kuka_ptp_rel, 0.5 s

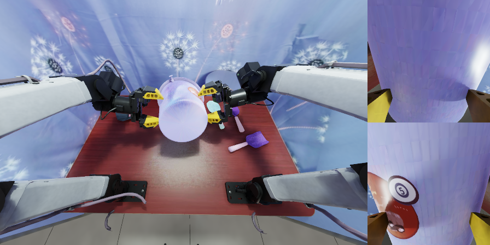R joints 7 91 65 -53 -73 38, 271 -64 203, -7 96 -28, -43 -29 -86, 87. L joints 0 84 57 -56 76 -34, 253 98 205, 3 -97 -24, 46 -20 87, 82. Camera 26 5 496, 51 1 -86, 1 -100 -1

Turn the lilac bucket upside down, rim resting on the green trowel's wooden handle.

R: PTP_REL {A1 -4.91, A2 -2.38, A3 -3.24, A4 -10.95, A5 1.04, A6 6.86}
R: GRIP(86.0)
L: PTP_REL {A1 -5.08, A2 5.07, A3 2.92, A4 -5.28, A5 -0.19, A6 -11.92}
L: GRIP(80.7)
